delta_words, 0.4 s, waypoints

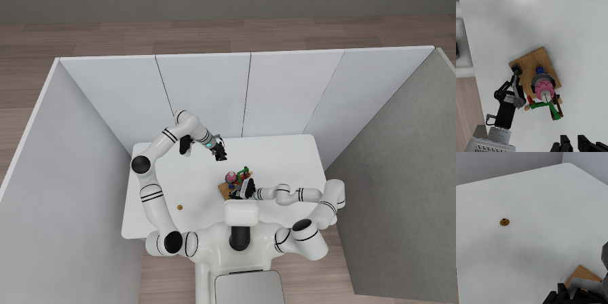R 30 1232 411, -67 71 21, 30 0 95, 9. L -8 967 505, 42 91 2, -3 -1 100, 16. Camera 1356, 1 88 48, 100 -1 0

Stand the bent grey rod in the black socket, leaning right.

R down 9 near 1 tipaway 0 close 9 L right 0 close 1
